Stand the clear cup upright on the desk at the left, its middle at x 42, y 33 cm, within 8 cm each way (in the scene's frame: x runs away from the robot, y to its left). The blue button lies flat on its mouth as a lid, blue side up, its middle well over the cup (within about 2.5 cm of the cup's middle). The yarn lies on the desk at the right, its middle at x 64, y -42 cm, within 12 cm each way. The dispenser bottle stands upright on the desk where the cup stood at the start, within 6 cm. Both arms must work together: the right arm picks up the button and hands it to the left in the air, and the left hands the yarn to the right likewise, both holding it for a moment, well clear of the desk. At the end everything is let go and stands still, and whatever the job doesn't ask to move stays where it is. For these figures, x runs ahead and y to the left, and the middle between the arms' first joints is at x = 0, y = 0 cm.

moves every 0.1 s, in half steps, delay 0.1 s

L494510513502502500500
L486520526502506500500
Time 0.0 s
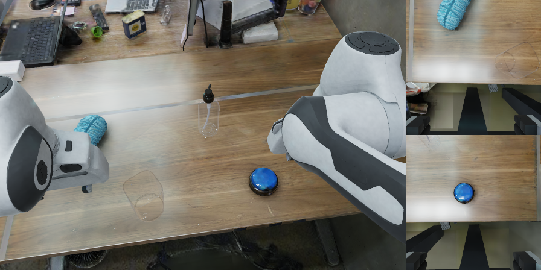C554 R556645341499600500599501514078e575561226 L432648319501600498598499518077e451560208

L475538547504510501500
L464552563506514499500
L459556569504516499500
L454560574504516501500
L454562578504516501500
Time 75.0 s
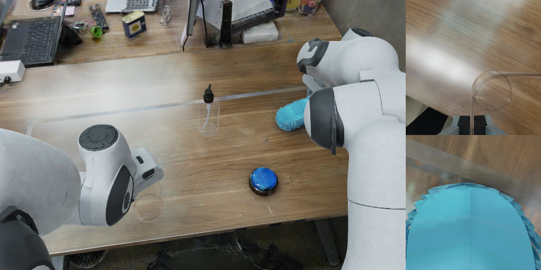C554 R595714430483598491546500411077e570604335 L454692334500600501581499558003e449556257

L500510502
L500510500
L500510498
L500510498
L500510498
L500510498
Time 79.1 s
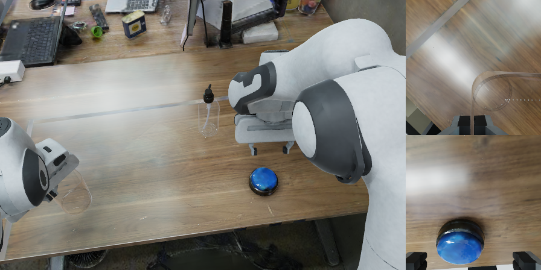C554 R547701375504588452600499508077e554574312 L404692337500600500558500581003e435558263

R484518487498480500500
R489516494500484498500
R494514499500488498500
R494512501500490498500
R494514501500490498500
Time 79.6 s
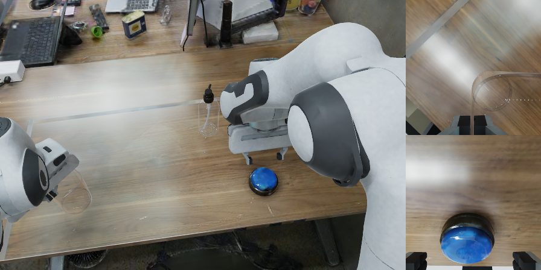C554 R543703370508587451598501518077e552574311 L404692337500600500559500581003e435558263

R492514501500488498500
R492516501500488498500
R493514503501490496500
R497512508501494496500
R500510512
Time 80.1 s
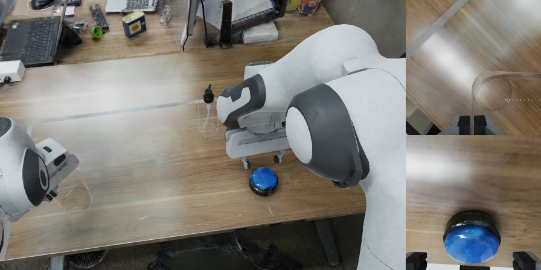C554 R542704368510586450597502523077e552574311 L404692337500600500559500581003e435558263

R502510514
R502510514
R502510514
R502510514
R502510514
R500508512
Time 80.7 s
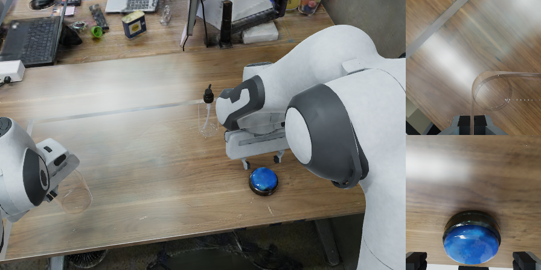C554 R542705369511586451597501524077e552574311 L404692337500600500559500581003e435558263

R498506512
R498502510
R499500508
R499500506
R499498504
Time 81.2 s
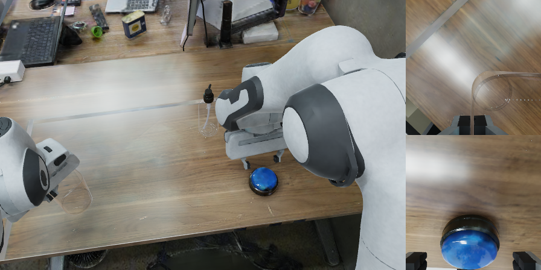C554 R542706370512587451597501525077e551575312 L404692337500600500559500581003e435558263

R499498504
R497498504
R497498504
R497498504
R499498504
R499498504
R499498504
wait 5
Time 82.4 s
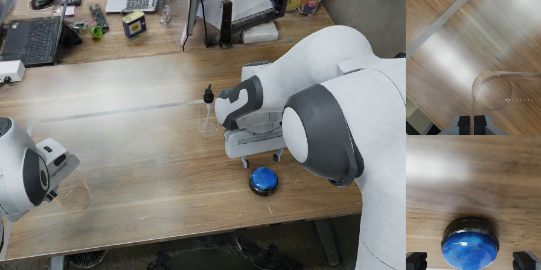C554 R542706370512587452597500525077e551575312 L404692337500600500559500581003e435558263

hold
hold
R501508496 L500500498500498500540
R503518492 L500500498500498500540
R504528488 L500498500500498500540
R506536487 L497496504502498500520
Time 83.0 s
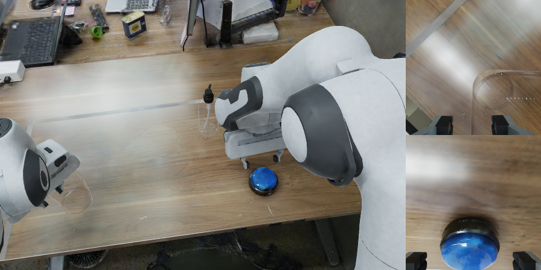C554 R542707370513586451597500524077e551576313 L405693336501600499559500581050e435558263

R504530488 L497494506502498500505
R504524486 L497494506
R504516484 L497494506
R504510486 L497494506
R505506483506500503500 L497494506
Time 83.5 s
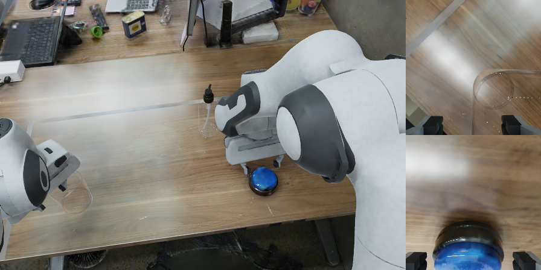C554 R543711368513585449597499524077e550578314 L405693336501600499559500581053e435558263

R505504479506500503500 L497494506
R505502479506500503500 L497494506
R506500477 L497494506
R506498475506500503500 L497494504
R506496477506500503500 L500496502
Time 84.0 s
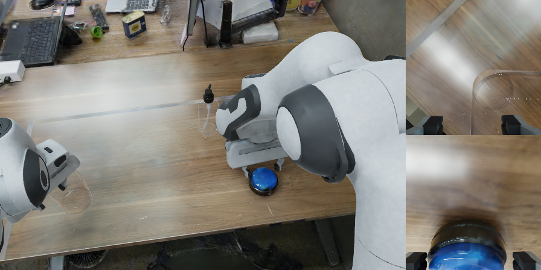C554 R544713366513585449597499524077e550578314 L405693337501600499559500581053e435558263

R503492480506500503500
R502492484506500503500
R502492486506500503500
R502492486506500503500
R502492486506500503500
R502492486506500503500
R502492486506500503500
R502492486506500503500
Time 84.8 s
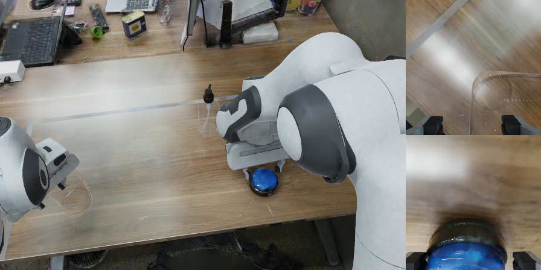C554 R544713365513585450597499524077e550577314 L405692337501600500558500581053e435558263

R502492486
R502492490
R501494494
hold
hold
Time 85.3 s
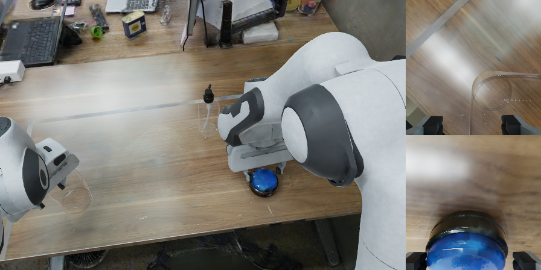C554 R544712363513586451597500524077e551575312 L405692337501600500558500581053e435558263

hold
R499500504
R499500504
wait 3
R500500502500500502495
R500500502500500502495
R500500502500500502491
R500500502500500502491
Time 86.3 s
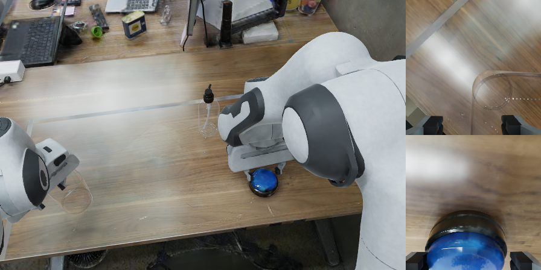C554 R544712363513587452597500524072e551575312 L405692337501600500558500581053e435558263

R500500502500500502495
R500500502500500502495
R500500502500500502495
R500500502500500502506
hold
hold
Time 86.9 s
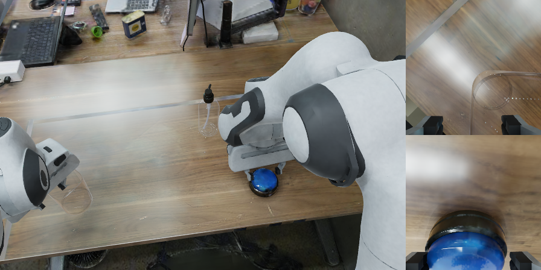C554 R544712363512587452597500524072e551575312 L405692337501600500558500581053e435558263

hold
hold
R496484501 L498484500
R496466501 L498466500
R484438500500510500500 L509442505498496498525
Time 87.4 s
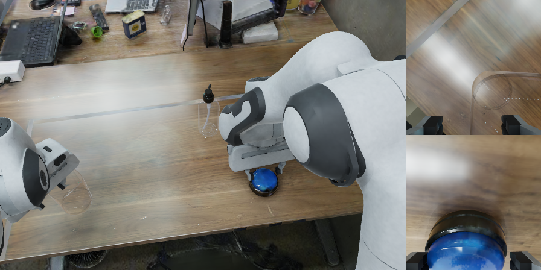C554 R544711363512587452597500525072e552575311 L405692337500600500558499581053e436558262

R472412498498520500500 L521422507497492493525
R453414493496534497500 L548426519494480485514
R438424493496546497500 L568438533493470479500
R449450490497536495500 L558462529493476481500
R447464490495538493500 L566474534491474478500
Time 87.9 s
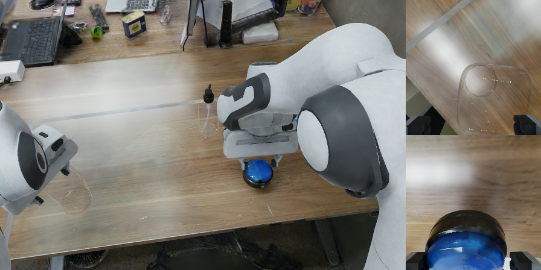C554 R537699364501588452600503508072e554570306 L412680340508600500547496588076e441556255

R443470491495544493500 L571478539492470474500
R451476490495536493500 L558482533491474478500
R445470492495540495500 L565480540491472476500
R438466493495544495500 L572478543490468474500
R449470492495536495500 L561482538491474478500
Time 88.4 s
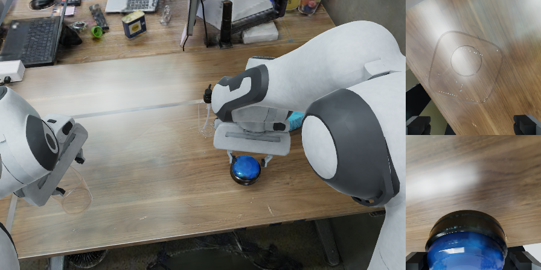C554 R528695364490587453599503485072e554568303 L423677345521598500529494596076e443555255

R444466494495538493500 L566482542491472476500
R438464493493544493500 L574480546492468474500
R449470492493536495500 L561486540491476476500
R443468491495540495500 L568484543491474476500
R438468493495544495500 L574482548490470472500
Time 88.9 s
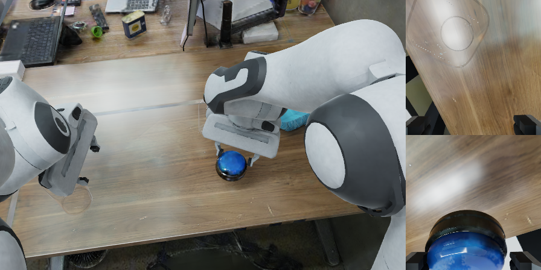C554 R519690364479587455593503463072e554566300 L434673350532595503510493599076e444556256

R451474492497536495500 L560486542491476476500
R451474492497536493500 L568486543491476476500
R451476490497538493500 L576486544491476478500
R449476490497538495500 L582486543491476476500
R445476488499540496500 L593488542493482481500
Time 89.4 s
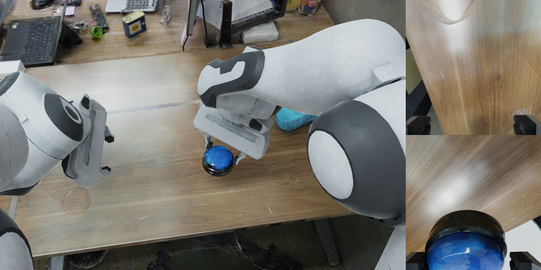C554 R511685365471586459584502445072e553565298 L445670355542590507492496600076e444556257

R443474487499542496500 L597490539494488485500
R448476486499540494500 L592494536496492489500
R442472485497544495500 L580498532497494491500
R436468484497550495500 L570502531497496493500
R429464485497554495500 L547504525
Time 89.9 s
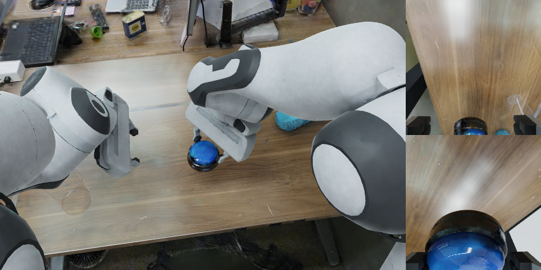C554 R501681366461586467568502427072e553563294 L461668359548587508484499599076e446556258

R425462485497556495500 L527504522
R427462485497556495500 L515504521
R434466484497552495500 L509504520
R448472484496544497500 L509502518
R458478485496538497500 L509502518
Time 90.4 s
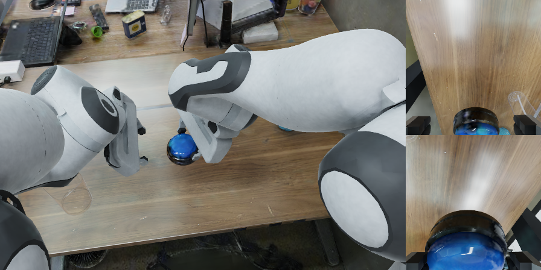C554 R488674366454586480542502409072e552561289 L464668360548587508483500599076e447556259

R466484487496532497500 L509502518
R470486487496528497500 L509502518
R474488486496524497500 L509502518
R474490486496520497500 L508502515
R482492485496516497500 L506504511
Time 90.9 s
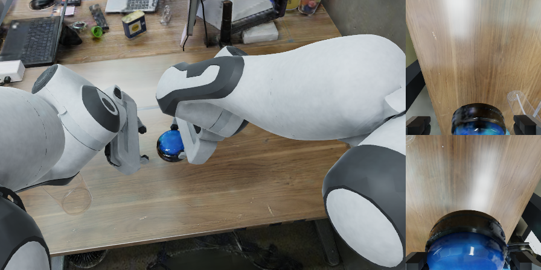C554 R482671366451586488526502403072e552560286 L465668361549587508483500599076e446556260

R482492487496514499500 L501502506
R480492487496516499500
R478492487498518500500
R480494485498514498500 L496498497
R484496483496510497500 L496498497
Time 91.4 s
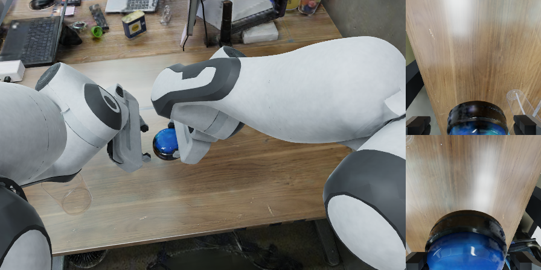C554 R480670366450586491520501402072e551560285 L466669363550586508483501599076e446557262

R490496484496506497500 L499498496
R494498487496506497500 L499498496
R494498487498506498500 L501498496
R494498487 L499498496
R494498487 L499498496
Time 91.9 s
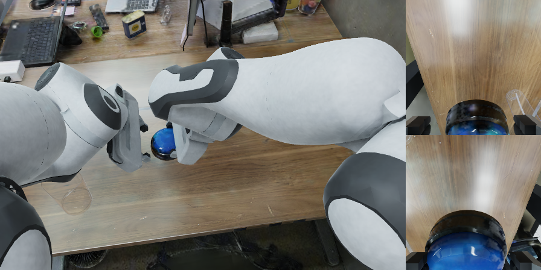C554 R479670366450586492518502402072e551560285 L466669363550586508483501599076e446557262

R494498485 L499498496
R494498485 L499498496
R494500487 L499498496
R496500489 L499498496
R497500491 L499498496
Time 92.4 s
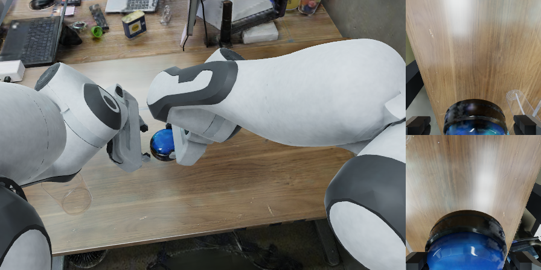C554 R478670365450586492517501401072e551560285 L465669363550586508483501599076e446557262

R497500491 L501498496
R497500491 L501498496
R497500493 L501498496
R499498496 L501498496
L499498496
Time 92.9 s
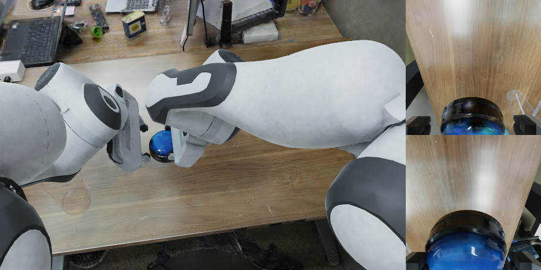C554 R478670364451587492516501401072e551560284 L466669363550586508483501599076e446557262

R504500503 L499498496
R504500503 L499498496
R504500503 L499498496
R504500503 L501498496
R504500503 L501498496
R504500503 L501498496
L501500496
L501500496
L501500496
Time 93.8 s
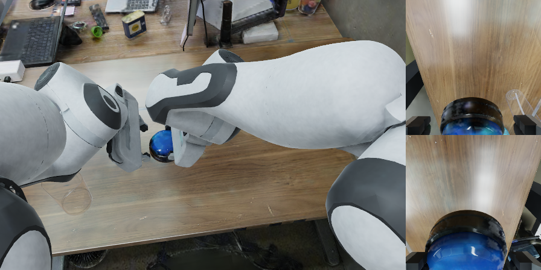C554 R478669364451587493515501401072e551560284 L465669363550586508483500599076e446557262

L499500496
L499500496
L509502495
L517506496
L527508498
L530508501
L524506504
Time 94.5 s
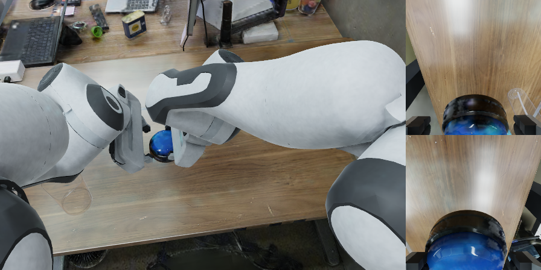C554 R478669364451587493515501401072e551560284 L468669362550586507484501599076e446557261

L521506505
L519508507
L519508509
L521508509
L521508511
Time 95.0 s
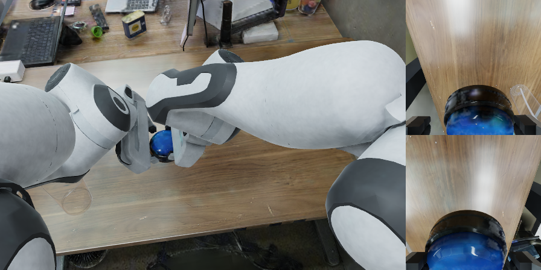C554 R478669364451587493516501401072e551560284 L471669362550586507485501599076e447557261

L521508511
L517508511
L512508512
L509508509
L509508509
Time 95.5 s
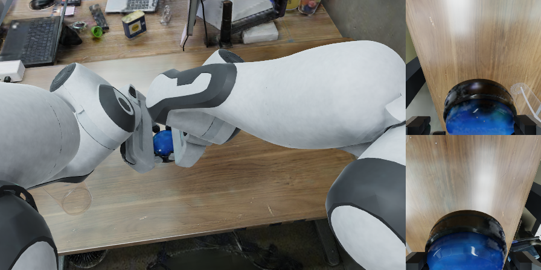C554 R478670364451587493516501401072e551560284 L473669362550586507485501599076e448557261

L509508509
L509510509
L509508509
L507508509
L505508509
L503508509
L503508509
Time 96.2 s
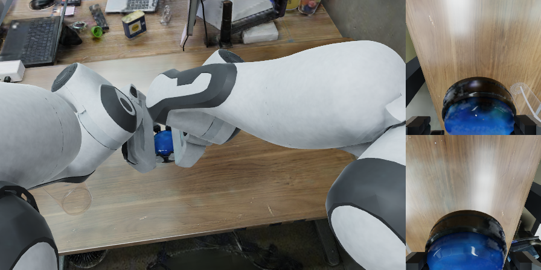C554 R478670364451587492516500401072e551560284 L474669362550586508484500599076e448557262

L503508509
L501506506
L501502506
L499500506
L499498506
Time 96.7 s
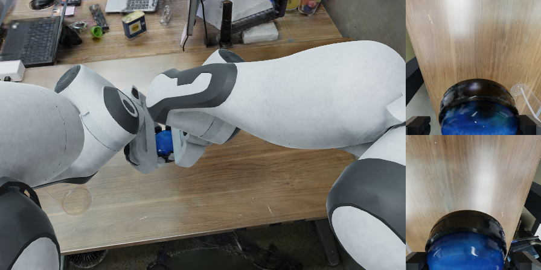C554 R478669364451587492516500401072e551560284 L474670362549587508484501599076e448557263

L499498506
L499498506
L499498506
L499498506
L497498506
L497498504
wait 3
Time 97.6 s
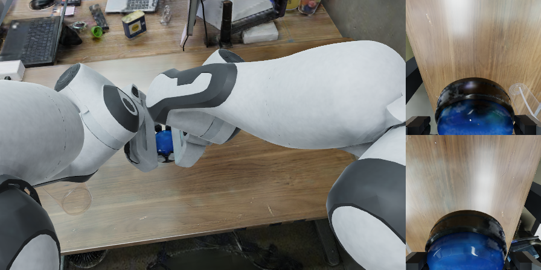C554 R478669364451587492516500401072e551560284 L474670363550586508483500599076e447557263

hold
L498500498500500500495
L498500498500500500495
L500500498500500500491
L498500500502500500491
L498500500502500500495
L498500500502500500495
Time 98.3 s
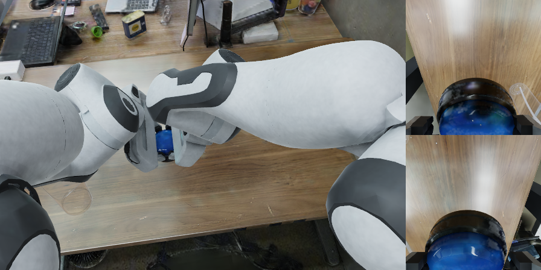C554 R478669364451587493516501401072e551560284 L474670363550586508483501599071e447557263

L498500500502500500495
L498500500502500500506
hold
hold
hold
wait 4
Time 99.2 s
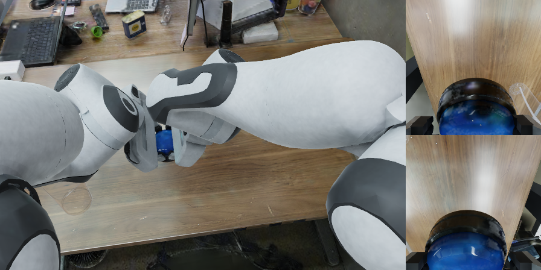C554 R478669364451587493516501401072e551560284 L474670363550586508483501599071e447557263

R498502498498500502514
R498500498498500502507
R500500498498500502506
L501498496
L503498496
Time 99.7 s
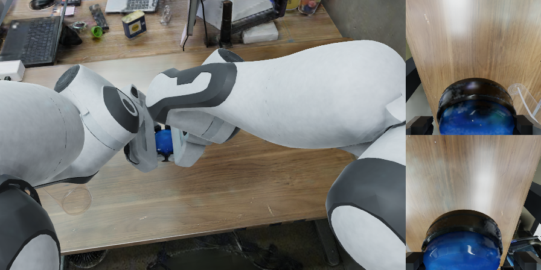C554 R478669364451587492516500401079e551560284 L474670363549586509483499599071e447557263

L503498496
R510488503 L503498496
R517474505 L503498496
R530458517502496498500 L487500490498508500500
R544446527505492493500 L472502484498514500500
R552456546510484487500 L443504473498524500500
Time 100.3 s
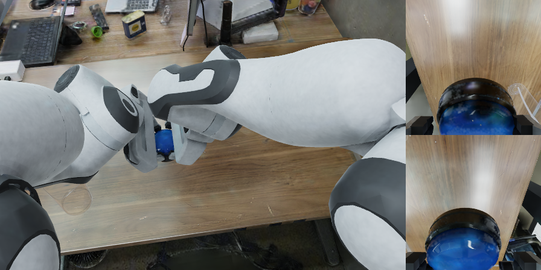C554 R479666365451587490518499402078e552559284 L473670363549586509485498599071e447557263

R551472560513478484500 L423506462496532499500
R544490559511478483500 L419506461494534501500
R537502562511476481500 L416506457494536501500
R532512568511474479500 L416504455496538501500
R531516574513470480500 L414504455496540501500
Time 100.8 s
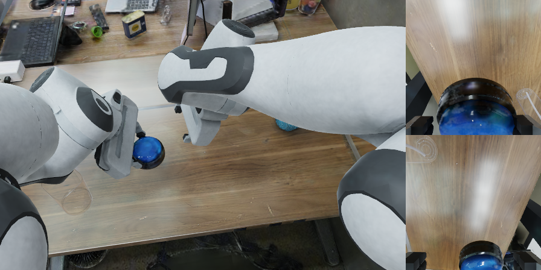C554 R486661373460591490529502404078e554559284 L461672359551586501501498600071e444557263

R531516578513468480500 L410504454496542501500
R532516580513468482500 L406502455496542501500
R532514580513468482500 L407502458496542501500
R532514580513468482500 L405502459494542501500
R532514580513468480500 L405506459494542501500
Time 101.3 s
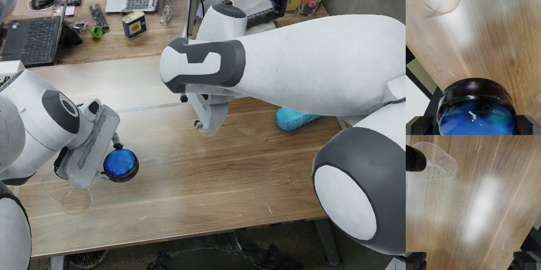C554 R492663385474596491546504412078e551563292 L443674350548587489527497596071e441557263

R530512579513468480500 L405508461494542501500
R530512581513466480500 L404510463492540499500
R530512581513466480500 L410510466492538499500
R529512575511468481500 L418510469492534499500
R521510560508476485500 L439508479492526501500
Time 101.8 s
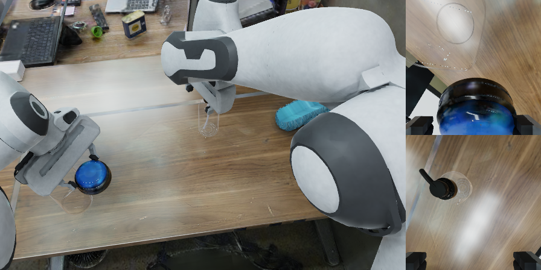C554 R497664396487599494561503421078e548566298 L427675344544587479548497588071e437558264

R520508556508478487500 L452506483492522501500
R518508551508478487500 L464504486492518501500
R519506549508478487500 L468502487492516501500
R517506545508480489500 L468502487492512501500
R516506543507482491500 L468502487492512501500
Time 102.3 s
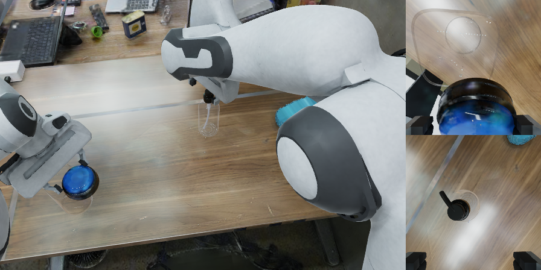C554 R500665403494600496569501427078e546569302 L421676342542587475556497583071e435559265

R513504534505486493500 L474500488492510501500
R513504532505486493500 L477500490492508501500
R513504532505486493500 L483500493492506501500
R515504533505486493500 L483500493490504500500
R514504530505486493500 L485500492490504500500
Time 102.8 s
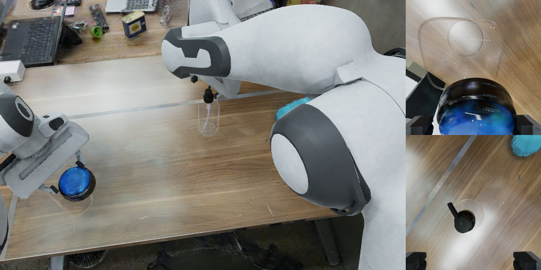C554 R501665406497600498572500431078e545571304 L420676341541587475557496582071e435559265

R512504526505488495500 L483500491490504500500
R509502522505490497500 L483500491491504503500
R507502517505492497500 L483500493491504503500
R508502515503492496500 L483498493491504503500
R508502515503492496500 L485498494492504501500
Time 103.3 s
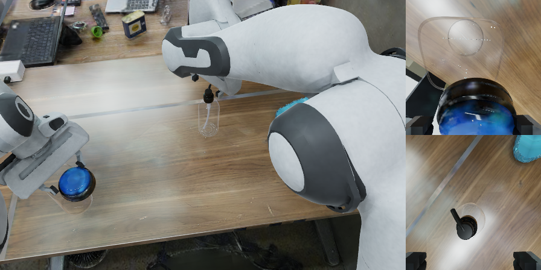C554 R502666408499600498574500432078e545572305 L420677341542587474558497582071e435559266

R508502515503492496500 L485500494492504501500
R506502515505492497500 L485500492492504501500
R506502515505494497500 L485500492492504501500
R506502515504494499500 L485500492492502501500
R506502515504494499500 L485500492492502501500
R506502515502494498500 L485500492492502501500
R506502515502494498500 L485500492492502501500
R506502515502494498500 L485500492492504501500
R506502515504494499500 L487500494492504501500
R506502515504494499500 L492500499494502501500
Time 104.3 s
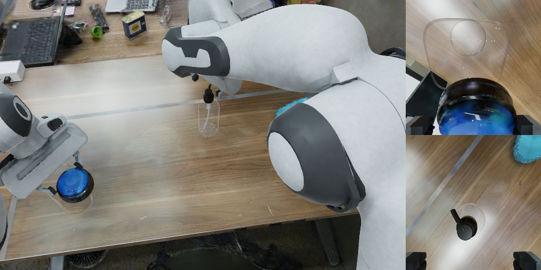C554 R502666408499600499574500433078e545572305 L419677340541587472558498581071e434559266

R506502513502494498500 L496500501
R504502511502494498500
R504502511502494498500
R504502511
R504502511
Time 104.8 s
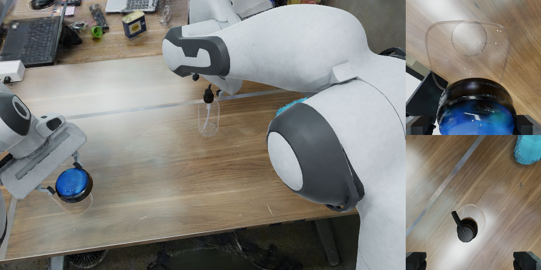C554 R502666408499600499575500434078e545572305 L418677341542586472559498581071e434559267

R505502509
R505502509
R505502509
R505500509
R505500509
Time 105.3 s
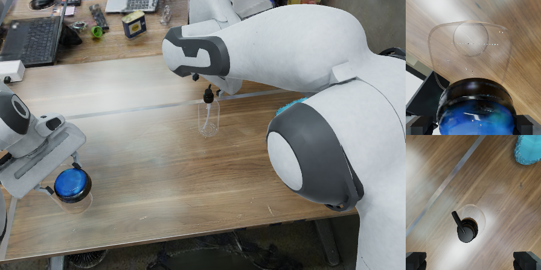C554 R502666409499600499575500434078e545572305 L418677341541586470559500581071e434560267

R503500509
R503502507
R501502506
R503502507
R501502506
R501500506
R503518509502498498495 L489500506
R502536510502498498495 L480500513500502500500
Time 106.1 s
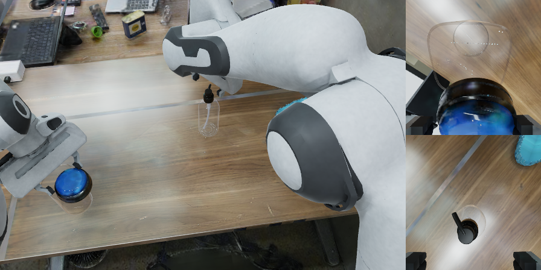C554 R502666409499600499575500434073e544573306 L418677341541586470559500581071e433560268

R502556512502498498491 L471502520
R502564514504498499491 L468504523500504500500
R500564516506498501491 L468506523
R500552514506498501500 L475506520
R500540512506498503494 L477506519
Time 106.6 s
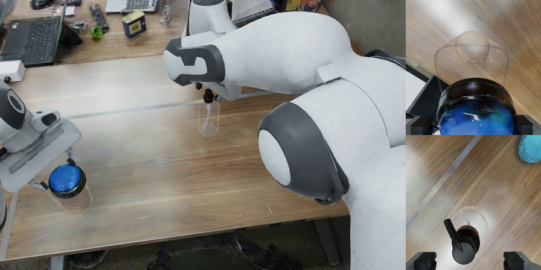C554 R503676410501600498575498434057e543576308 L413676344539587470559501581071e432561270

R498530512506498503500 L478506515
R498524510506498503500 L478504513503504496500
R498522510506498503500 L480504511503506496500
R498522510504498503500 L480504511503506496500
R497518510503498505500 L485504508503506496500
